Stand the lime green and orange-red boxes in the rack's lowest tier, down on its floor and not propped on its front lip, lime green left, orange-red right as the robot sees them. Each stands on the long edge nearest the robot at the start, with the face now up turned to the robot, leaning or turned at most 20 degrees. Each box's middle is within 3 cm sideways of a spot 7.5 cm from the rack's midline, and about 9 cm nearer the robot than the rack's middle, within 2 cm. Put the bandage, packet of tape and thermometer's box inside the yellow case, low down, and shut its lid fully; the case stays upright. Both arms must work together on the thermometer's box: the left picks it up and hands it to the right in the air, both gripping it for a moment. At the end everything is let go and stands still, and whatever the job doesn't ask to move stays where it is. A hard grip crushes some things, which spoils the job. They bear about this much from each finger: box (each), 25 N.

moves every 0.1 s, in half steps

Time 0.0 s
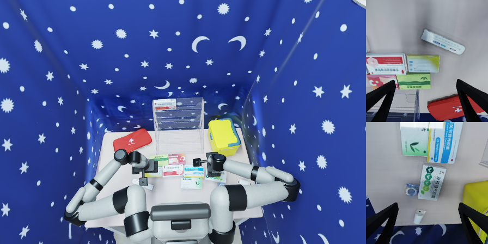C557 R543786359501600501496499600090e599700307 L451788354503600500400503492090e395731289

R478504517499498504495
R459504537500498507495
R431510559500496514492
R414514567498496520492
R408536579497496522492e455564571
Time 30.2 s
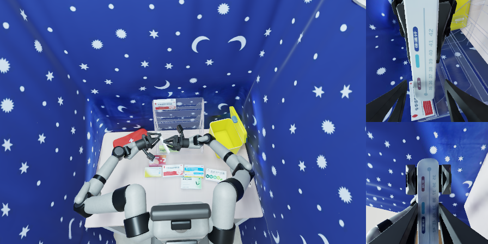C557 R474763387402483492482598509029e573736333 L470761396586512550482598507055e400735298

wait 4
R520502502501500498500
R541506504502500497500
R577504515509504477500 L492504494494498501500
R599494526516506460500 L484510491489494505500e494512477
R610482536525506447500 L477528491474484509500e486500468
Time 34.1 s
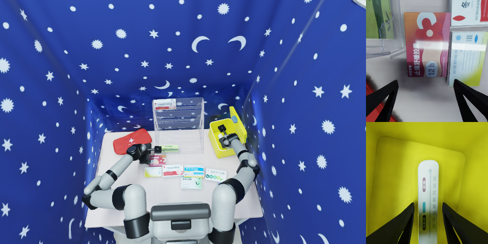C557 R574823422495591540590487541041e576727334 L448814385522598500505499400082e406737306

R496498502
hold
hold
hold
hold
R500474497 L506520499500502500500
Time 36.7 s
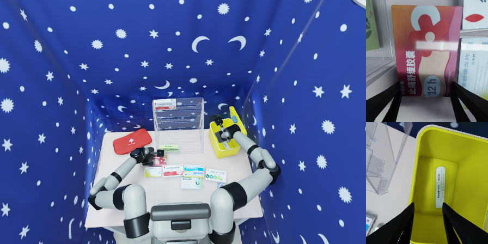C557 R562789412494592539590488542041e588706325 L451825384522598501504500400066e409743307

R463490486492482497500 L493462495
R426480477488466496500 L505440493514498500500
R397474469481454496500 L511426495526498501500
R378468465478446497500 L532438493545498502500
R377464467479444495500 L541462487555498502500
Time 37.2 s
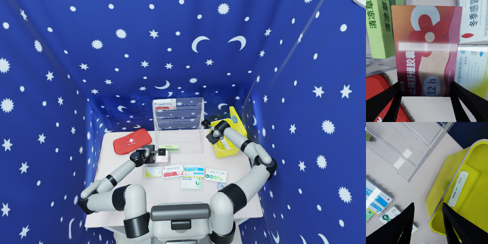C557 R547785406489596524574491567041e584702328 L455810386521595521505521402066e403737302

R379464464479444492500 L554478479558498501500
R377466462479444492500 L550476484558498501500
R374464463477442494500 L553470491559498503500
R377464462477444494500 L554470489562498502500
R382464463479446492500 L557470489560496501500
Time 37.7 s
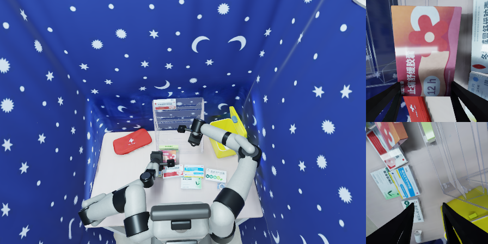C557 R516777394491600496529506595041e566692336 L469802383518566573504573432066e404745291

R382464463479444492500 L563468490560498498500
R392476463479448492500 L559466495560498498500e540556489
R405488465482456495500 L551472494556498500500e544556489
R441512473488472496500e456512513 L539478496543498501500
R469530481494486498500 L533482499532498500500
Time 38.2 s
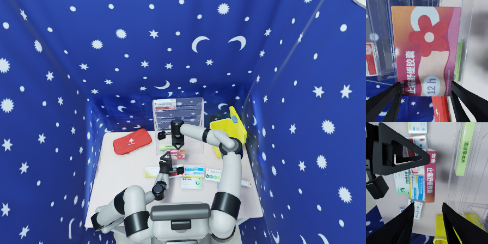C557 R495774387501598482495518598041e550688340 L482794382517526595504596473066e412758287

R488530486496496499500 L520492499517498500500
R496520492 L511496498510498500500
R498510499 L503496500506498499500e512516484
R497504500 Le509514484
R497504500 L499504502
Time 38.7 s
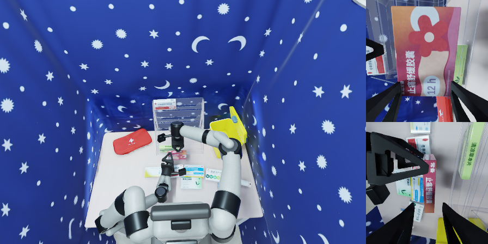C557 R495777385501598480495520598041e550690341 L483794381516520597504598480066e416762284

R497504500 L502498504
R497504500 L499496504
R497502500 L498498503
R497502500
hold
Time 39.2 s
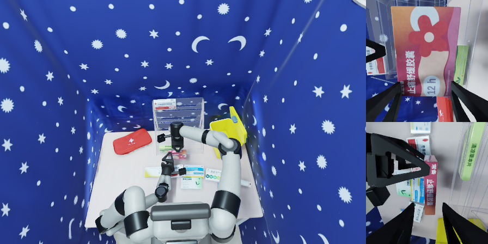C557 R494777385501598480494520598041e550691341 L483794381516519597504598480066e416762284

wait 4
R496520499
R494540498
R497548490
R499546487
R500530493
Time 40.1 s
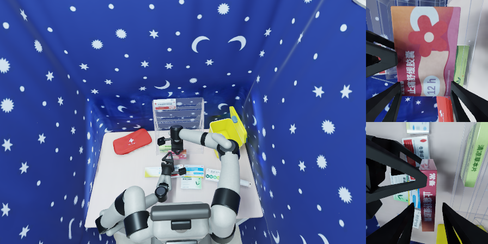C557 R494786384501598480495520598041e549696342 L483794381516519597504598480066e416762284

R501520496
R501508498500500497495
R503504500500500497495
R500500497500498500492
R501500498500500500492
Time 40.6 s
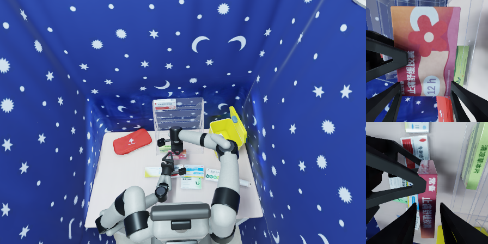C557 R494788384502598480495520598035e548697343 L483794381516519597504598480066e416762284

R503500500500500500492
R501500498500500500492
R501500498500500500492
R500500500500500500492
R500500500500500500492
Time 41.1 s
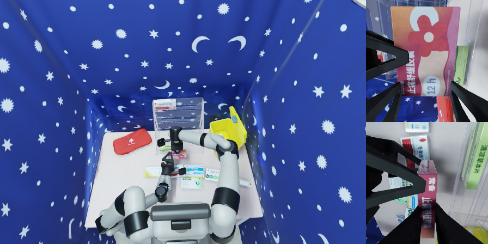C557 R494788384502598480495520598018e548697343 L483794381516519597504598480066e416762284

R501500498500500500492
R501500498500500500492
R498500499500500500495
R498500499500500500506
hold
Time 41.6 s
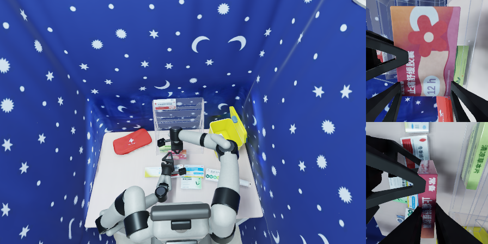C557 R494788384502598480495520598018e548697343 L483794381516519597504598480066e416762284

hold
hold
hold
L500500500500500500525
L500500500500500500525
L500500500500500500517
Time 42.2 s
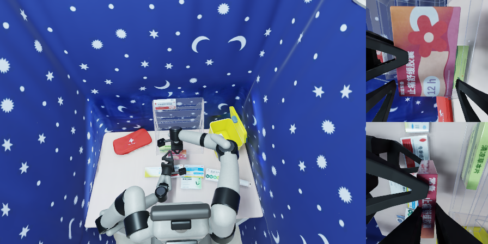C557 R494788384502598480494520598018e549697342 L483794381516519597504598480089e416762284

hold
hold
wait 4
R525500510509500501500 L497496483
R548500519519500501500 L494494467
R589500533530502502500 L473488452490502503495
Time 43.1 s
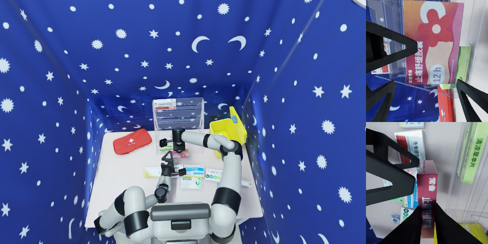C557 R498788386501599490493510599018e553697341 L483791378517519597505598480089e413758284

R615502542540504502500 L448488442479502505495
R604502554535504503500 L407472459461500510492e410380486
R581502562526504501500 L380466472448500512492e402278546
R540502558514502500500 L368454486450502516492
R513504541 L357442488451500517492e463210521
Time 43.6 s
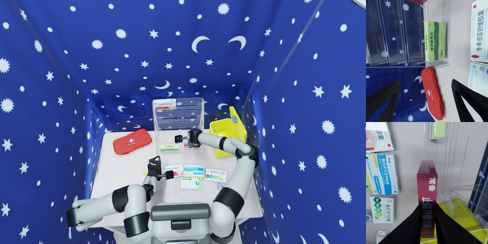C557 R518788399501599512496488599018e566696336 L465786368518552583500585447074e397726286

R498526538 L366434499462498515492e489264480
R486546537 L388440502474494513492e506332457
R488578516 L427468503485496511492
R490594498 L468492497489500505492
R487580494 L483504493492498501492
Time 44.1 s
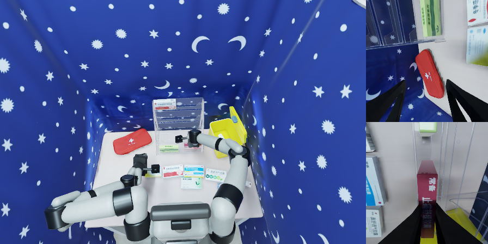C557 R518803404501599511496489599018e562706340 L448777368515567573495574433058e396695282

R488560496 L485502497498496503492
R490534500e496534502 L492504497499498502494
R492520504 L494502498
R496510502499500502514 L494504498e508488503
R497506498499500502512 L494502498e508488503
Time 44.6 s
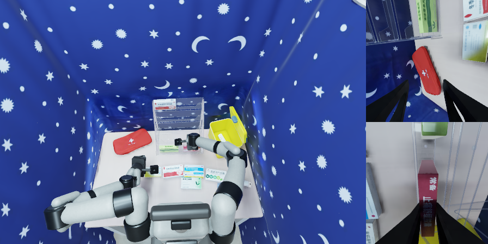C557 R516810404500599512495488599025e561712341 L446779367512569571495572431050e397694281

R499500502500500500507 L500494507
L505492506
L500508493
L497508493
hold
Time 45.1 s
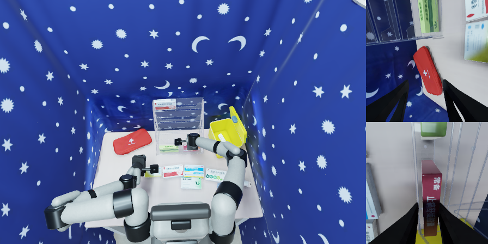C557 R516810405500599513495487599029e561712341 L446777368513568572495573432050e397693282

hold
R500478497
R500456493
R502438487500498500500
R516434487500496500500
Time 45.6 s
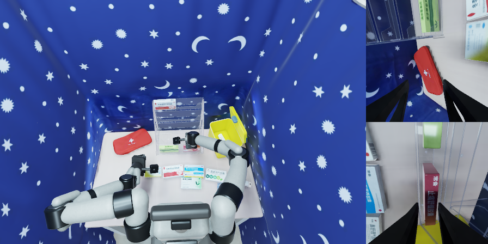C557 R514803404499599513494487599029e562708340 L446777368513568572495573432050e397693282

R542460461497482498505
R563488434496468495505
R583512409495456494510 Le509488509
R593520402495450494508 Le509486509
R597518400496448495511 L502488511
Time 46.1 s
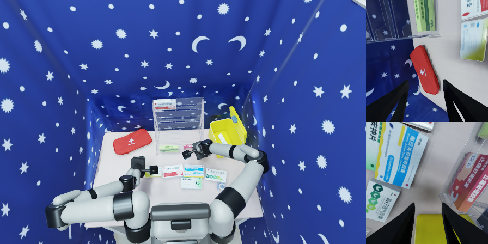C557 R529802383498600507458493591041e577696329 L446778367512569572496573431050e398691282

R594514405498448496507 L506488509
R590514404497448498510 L500506493
R589516401495448497507 L497508493
R586516402497448498511e540478436
R585516401497446498508e539484437
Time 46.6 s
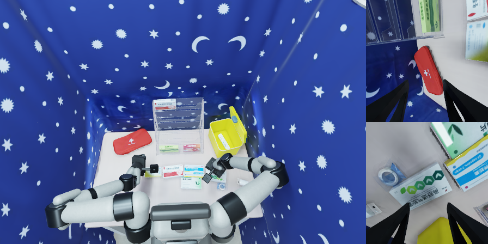C557 R550807358499600503419498559057e587688315 L446777368513568573495573432050e399691283

R576526406496454499509
R569536412496460499506 Le507490507
R540536450497474500500 Le509488509
R521538478500490500500 L501494506
R505530493e516530499 L503492507
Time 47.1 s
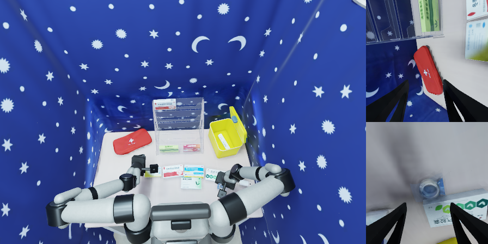C557 R563814344500600500407500538064e591689310 L446777368512568572495573432050e399690283

R494522491e516526494
R500508493
R506504487
R504502491 L500504497
R503500492
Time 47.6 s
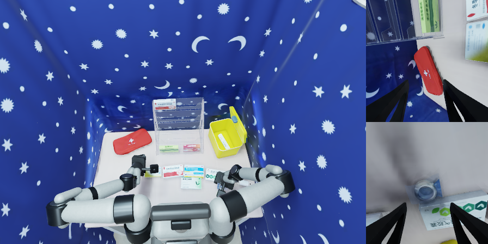C557 R561817345499600502407498537064e592692310 L446777368513568572495573432050e400690284

R503500492
R502500494
hold
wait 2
R502520497
R503538495
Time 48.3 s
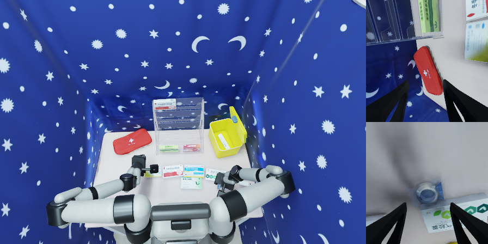C557 R562819343500600500407500537064e593693310 L446777368513568572495573432050e400690284

R501546496
R495542504
R494530505
R494520508
R492506511503500502495
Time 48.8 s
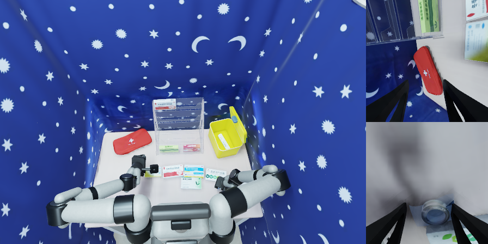C557 R563827340501600498407501538064e592699313 L446777368513568572495573432050e400690284

R494502513503500502495e504508498
R494500513503500502492e505506496
R497500508502500501492
R500500500500500500492
R499500502500500500492
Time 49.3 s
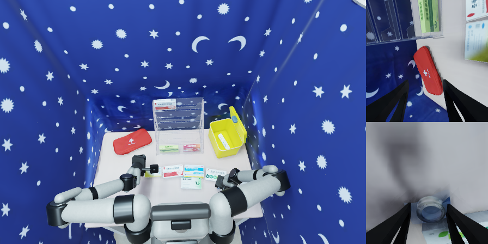C557 R562827342500600500407500537049e592700313 L446777368513568572495573432050e400690284

R498500503500500500492
R499500502500500500492
R499500502500500500492
R499500502500500500492
R500500500500500500492
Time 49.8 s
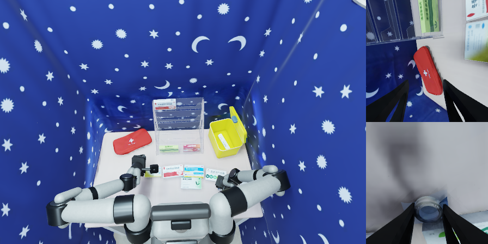C557 R563827342500600500407500537039e592700313 L446777368513568572495573432050e400690284

R500500500500500500495
R499500502500500500495
R499500502500500500506
hold
hold
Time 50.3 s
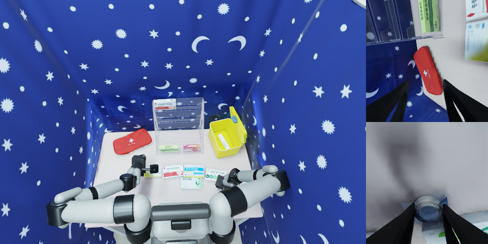C557 R563827342500600500407500537039e592700313 L446777368513568572495573432050e400690284

hold
R500482497
R501464496
R495434507499510502500
R498416520500522500500
R487416542500542503500
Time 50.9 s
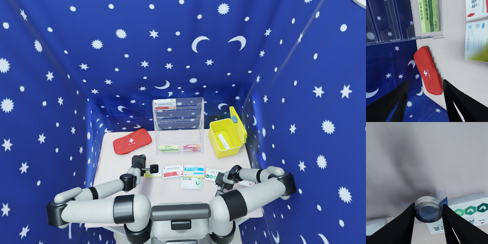C557 R561817342499600498410500543039e594693308 L446777368513568572495573432050e400690284

R480422564499556504500
R476428576500562503500
R475432570499562504500
R473434566497562505500
R474434568498562503500
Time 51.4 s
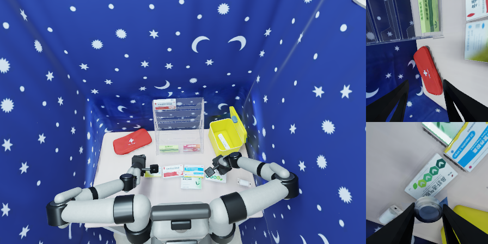C557 R554797362494600498450499587039e594687307 L446777368513568572495573432050e400690284

R472434568499560504500
R468436566498558506500
R472442568500558507500
R478450573503560507500
R494468574509560509500
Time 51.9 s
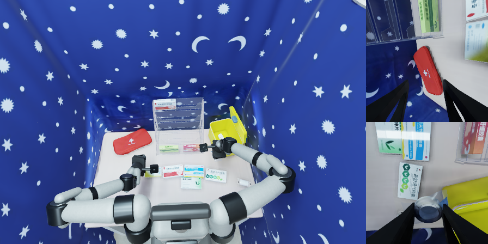C557 R548782380488599503502497600039e592687311 L446777368513568572495573432050e400690284

R506480582514560508500
R517500573516560509500
R520506575519558511500e506546523
R526510574520556509500e508552523
R533516572520558509500
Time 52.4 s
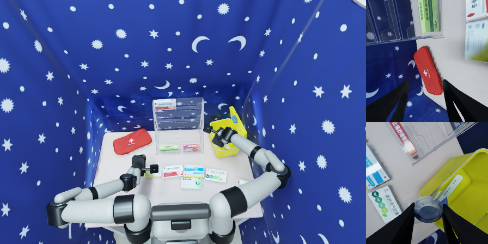C557 R553779401486595528552483584039e591695318 L446777368513568572495573432050e400690284

R530520568519558511500
R525516572519556511500
R530522575519556508500
R533532575519556508500
R535566561513540506500
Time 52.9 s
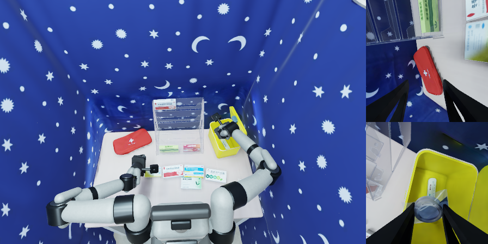C557 R561782419496588548585478548039e589708324 L446777368513568572495573432050e400690284

R537592548507524505500
R539608532502510501500
R533608526
R519598521
R510588517
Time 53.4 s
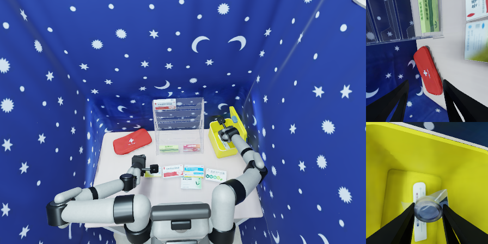C557 R572805428500586552590477537039e582723330 L446777368513568572495573432050e400690284

R498570513
R496558509
R495536507
R495522504
R495508504500500500514
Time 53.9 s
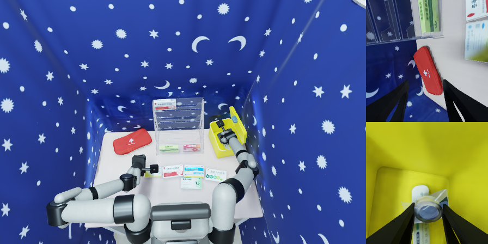C557 R572817431499586552590478538041e575730334 L446777368513568572495573432050e400690284

R498502503500500500514
R499500502500500500510
hold
hold
hold
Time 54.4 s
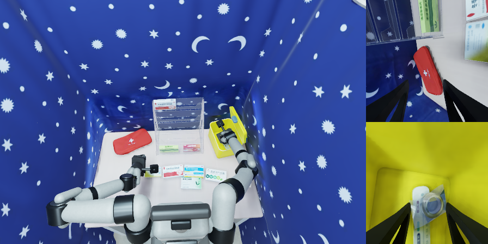C557 R572818431499586552590478538052e575729334 L446777368513568572495573432050e400690284

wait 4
R498474496
R494450491
R490418486
R498400482
R487392474
